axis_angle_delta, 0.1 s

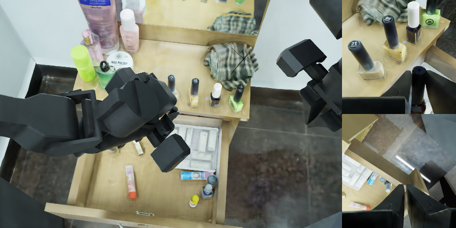R 187 -244 170, -7 10 -99, -77 -64 -1, 2. L 214 -19 83, 57 -53 -63, -73 -68 -9, 10. Camera -75 -60 684, 43 6 -90, 14 -99 0

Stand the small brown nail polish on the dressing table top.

right position: 0.0 0.0 0.0; rotation: -0.18 0.21 -0.96 0.1; gripper: 0.3
left position: 0.8 0.8 0.2; rotation: -0.82 -0.56 0.13 3.8; gripper: 0.3
